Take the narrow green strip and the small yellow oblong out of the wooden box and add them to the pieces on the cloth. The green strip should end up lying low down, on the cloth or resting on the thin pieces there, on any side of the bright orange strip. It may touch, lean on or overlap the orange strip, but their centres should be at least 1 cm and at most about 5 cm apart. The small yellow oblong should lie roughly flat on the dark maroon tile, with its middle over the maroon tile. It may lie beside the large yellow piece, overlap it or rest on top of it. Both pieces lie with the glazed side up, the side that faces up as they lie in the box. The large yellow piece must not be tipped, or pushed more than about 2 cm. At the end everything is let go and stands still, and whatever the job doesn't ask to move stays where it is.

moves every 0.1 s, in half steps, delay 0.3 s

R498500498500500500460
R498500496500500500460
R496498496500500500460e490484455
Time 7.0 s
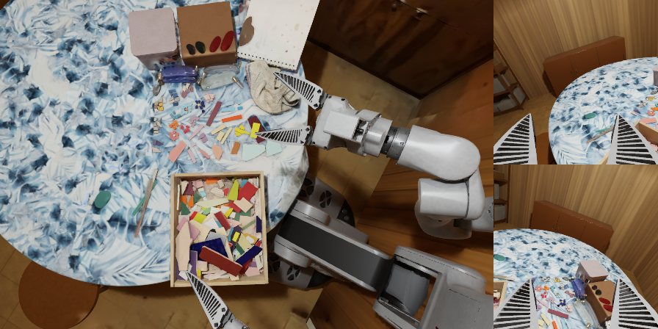C583 R512640306415534540528466590119e621663232 L462638205417540539552528581119e573666148

R496498498500500500460e485480441
R500504500500500500460
R502506502500502498478
R502504500500500498493
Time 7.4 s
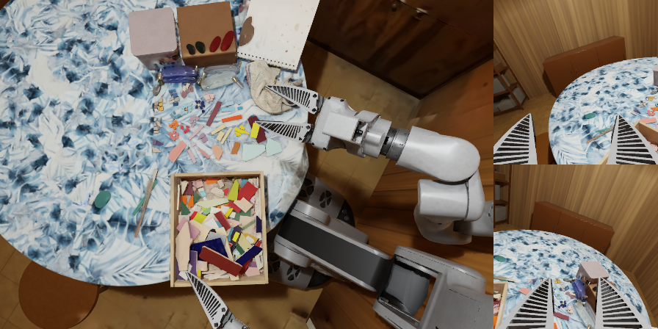C583 R510639305414534539528466590041e620662229 L462638205417540539552528581119e573666148

hold
hold
hold
R491494495502498502500e499502506
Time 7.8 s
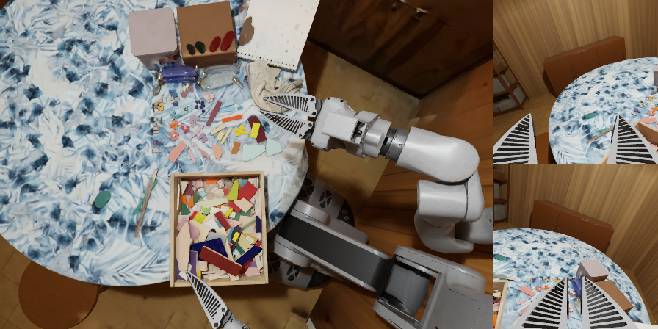C583 R511640306415535539528466590019e620661225 L462638205417540539552528581119e573666148

R468486475504488502500e496510526
R441478445508474503500e489520555
R421474421514464503500e488524585
R418482411520460498500e482524610
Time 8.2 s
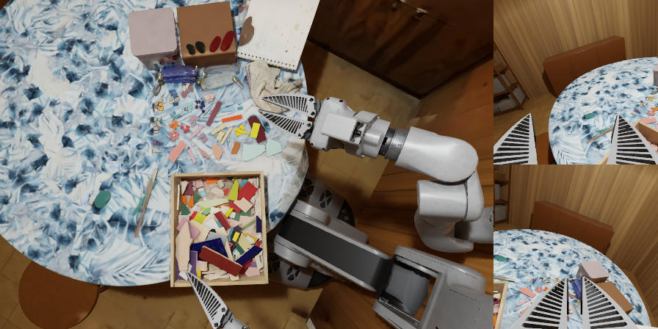C583 R508638304413533537525465590019e619662229 L462638205417540539552528581119e573666148

R419492405522456494500e472518631
R432510410525454488500e467506646
R447528428526456482500e468490654
R466544455528464477500e468474656
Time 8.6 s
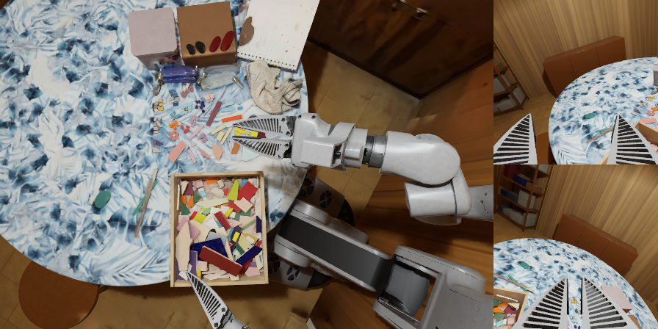C583 R491635285406531514498455589019e616665248 L462638205417540539552528581119e573666148

R481552488528472475500e473460649
R495556514526480474500e478448635
R503552538522488474500e482444616
R510542547518492476500e488446593
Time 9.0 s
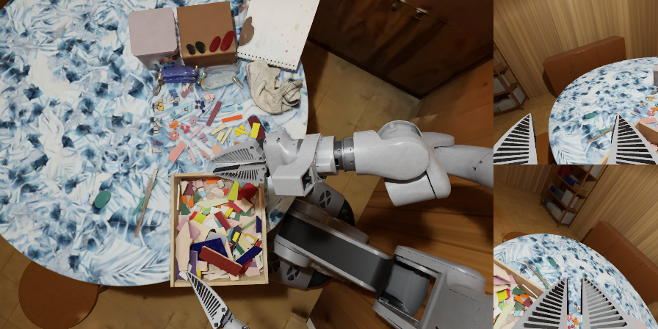C583 R482643272411544493466443575019e610662276 L462638205417540539552528581119e573666148

R510528547515496483500e494454569
R507516535509500489500e498470542
R504506520e498486518
R503504506
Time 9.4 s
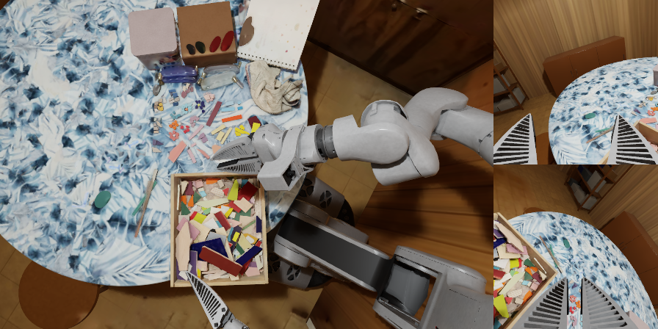C583 R484652278420559493451441565019e608653294 L462638205417540539552528581119e573666148

R502504502
hold
hold
hold
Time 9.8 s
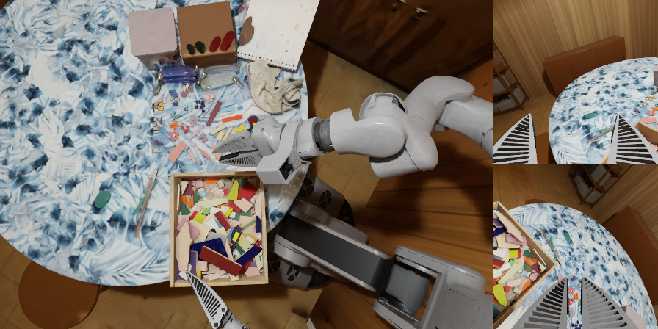C583 R484652281421561495451441564019e607650298 L462638205417540539552528581119e573666148

hold
R497504494498500498500e496500500
R488510479496496496500e484496501
R476518460495490492500e468492503
R465522443493486491500e450486506
R457524426493482489500e436476508
R457522420493480485500e425468511
R458522415494478482500e417458512
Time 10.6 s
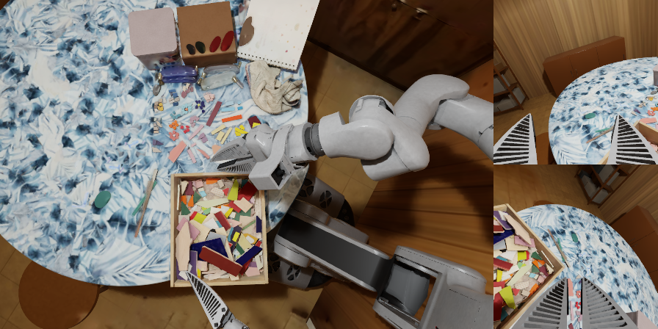C583 R481658272426565487443447563019e601648299 L462638205417540539552528581119e573666148

R463520419496478482500e413448512
R471520426500480480500e413436514
R476518438502482478500e411426512
R482512457506486477500e417418510
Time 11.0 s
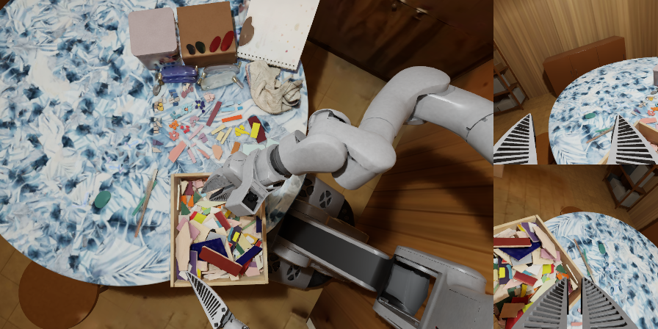C583 R475668254440575472426461555019e587641301 L462638205417540539552528581119e573666148

R488508477508490479500e424414509
R491502493510494481500e434412508
R491496511511498483500e442412505
R490490523511502485500e452414504
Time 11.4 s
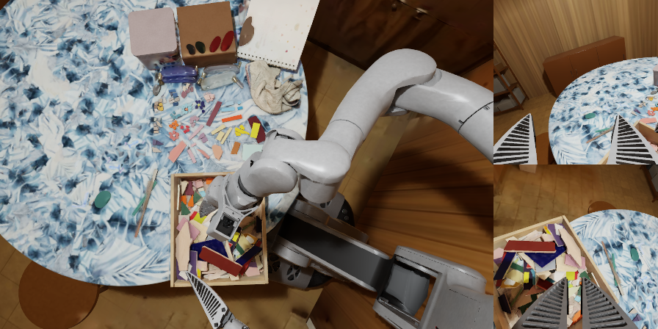C583 R475676242460586468414476545019e572627303 L462638205417540539552528581119e573666148

R489486529511504487500e462422501
R488484527509504491500e470436499
R490484521508504495500e480452500
R491486513e488470499
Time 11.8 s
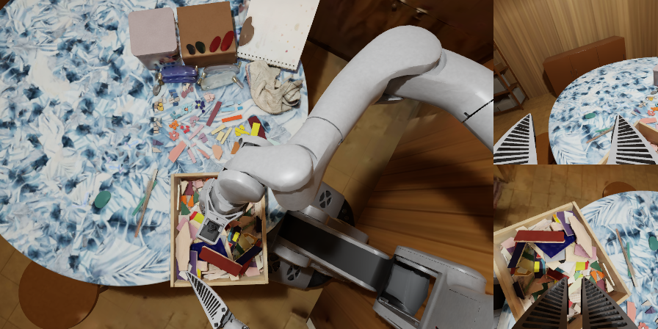C583 R476678246473593474411487544019e562612304 L462638205417540539552528581119e573666148

R492490505e494486501
R496498502
hold
hold
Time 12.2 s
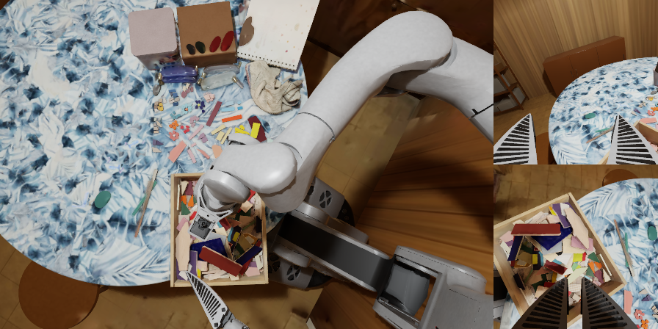C583 R475676249475594478412487546019e559604304 L462638205417540539552528581119e573666148

hold
hold
hold
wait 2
R503506490500498498500e493496495
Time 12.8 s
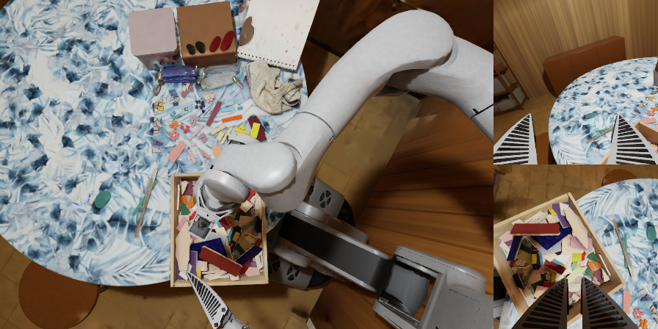C583 R475676249475594478412487545019e559604304 L462638205417540539552528581119e573666148

R515526467501494492500e482494484
R529546439501490486500e469492467
R541564418500486482500e460488453
R546574412504486480500e455482442
R549576417506486479500e452476432
R544574432511490483500e453472428
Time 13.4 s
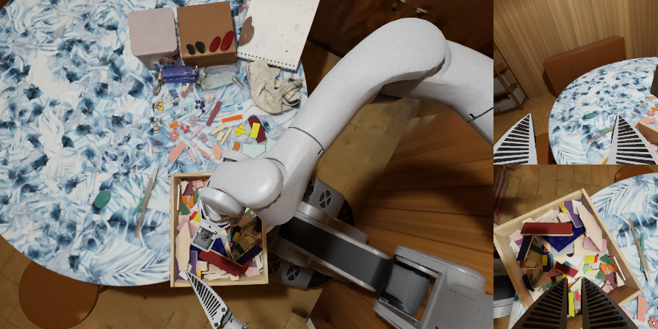C583 R482686239486596477409496540019e554602298 L462638205417540539552528581119e573666148

R532570453513494487500e459470425
R517560470515498493500e465470427
R499548488516500499500e472472434
R488534497514502503500e479474444
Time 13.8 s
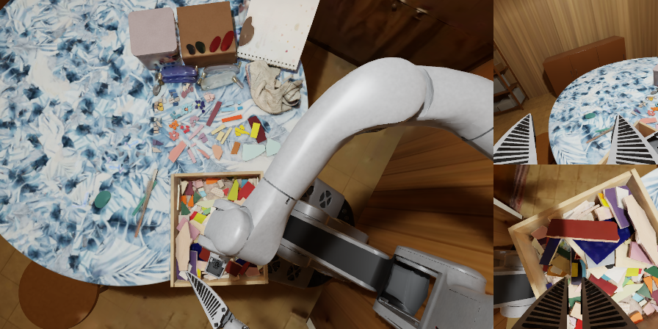C583 R493704227502599484407508535019e546598286 L462638205417540539552528581119e573666148

R482522502512502505500e486480455
R484510501508500503500e491488471
R492502497e497494486
R497498494
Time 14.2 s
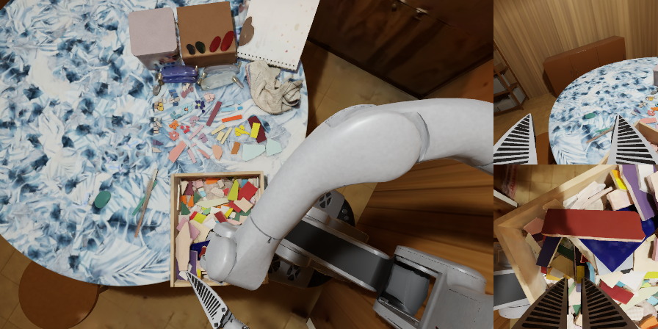C583 R493713227503600494408505538019e542594276 L462638205417540539552528581119e573666148

R502500496
hold
R504500498
R504500498
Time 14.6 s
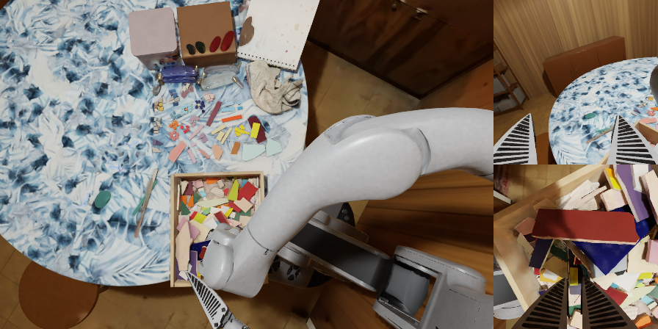C583 R491713227502600495408503538019e541593273 L462638205417540539552528581119e573666148

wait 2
R502508498e500506500
R502522496e502516498
R502530496500498500500e502520496
R502520498e502512500
R500508500
R498504502
R498504502
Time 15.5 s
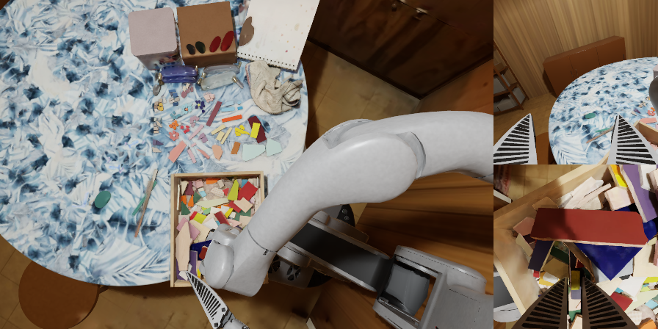C583 R492716226502600495407504538019e541595272 L462638205417540539552528581119e573666148

R498504502
R498504502
R498502502
R498502502
R498502502
R498502502
R498502502
R498502502
R498502502
R498502502
R498502502500500502495
R498502502500500502495
R500502502500500500495
R502502500500500500495
R502502500500500500495
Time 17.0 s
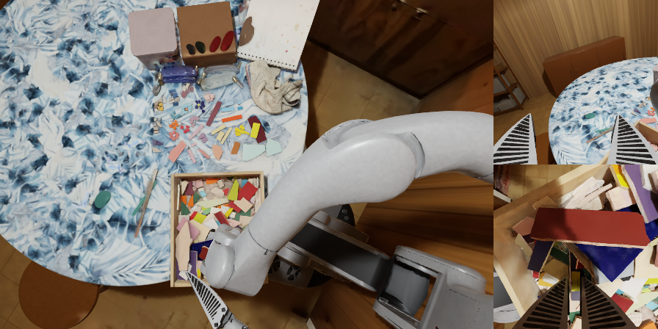C583 R491716226501600495407503537014e541595272 L462638205417540539552528581119e573666148

R502502500500500500495
R502502500500500500495
R502502500500500500495
R502502500500500498507
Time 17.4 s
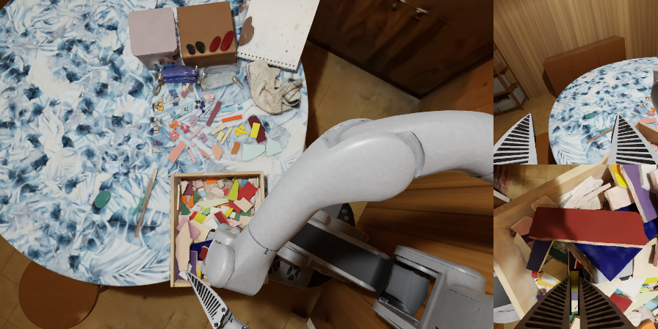C583 R491716227501600495407503537010e541595272 L462638205417540539552528581119e573666148

hold
hold
hold
R505478510e501482516
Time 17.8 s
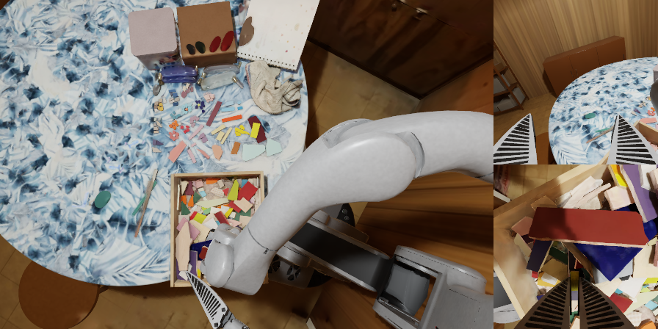C583 R491716226502600495407504538010e541595273 L462638205417540539552528581119e573666148

R512436527e506448540
R511418535e508434547
R497448528e506458528
R493480513
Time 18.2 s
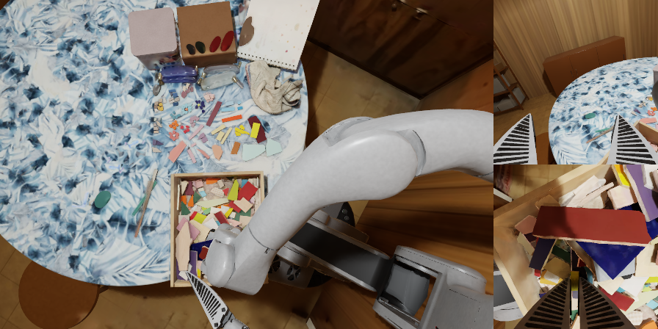C583 R494712227503600494407505537010e541593274 L462638205417540539552528581119e573666148

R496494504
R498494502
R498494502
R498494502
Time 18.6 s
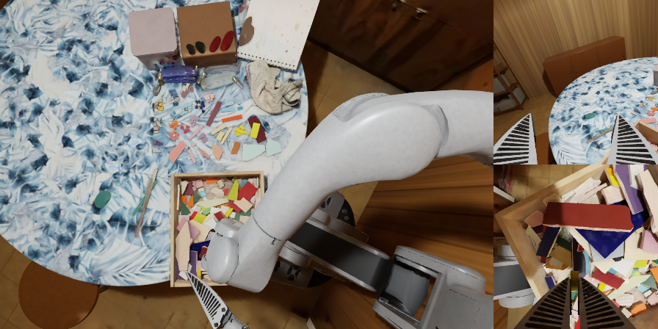C583 R494706231502600495407504537010e542587278 L462638205417540539552528581119e573666148

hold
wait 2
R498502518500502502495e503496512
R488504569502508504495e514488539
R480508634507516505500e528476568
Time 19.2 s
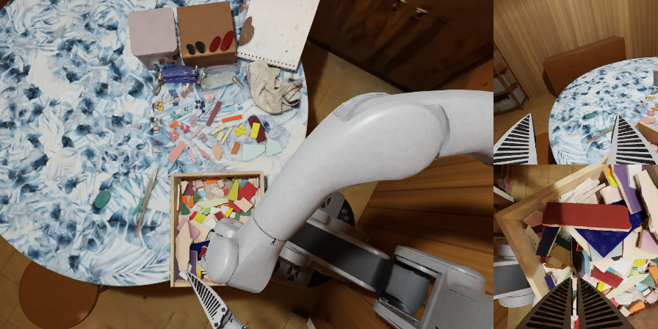C583 R494706231502600495407504537006e543586280 L462638205417540539552528581119e573666148

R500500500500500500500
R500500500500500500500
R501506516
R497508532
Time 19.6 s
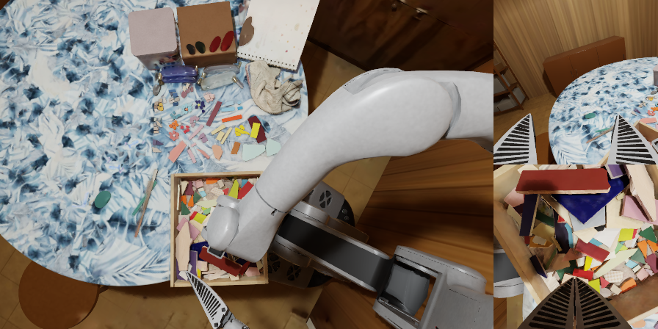C583 R492706243500600497409501542000e545584285 L462638205417540539552528581119e573666148

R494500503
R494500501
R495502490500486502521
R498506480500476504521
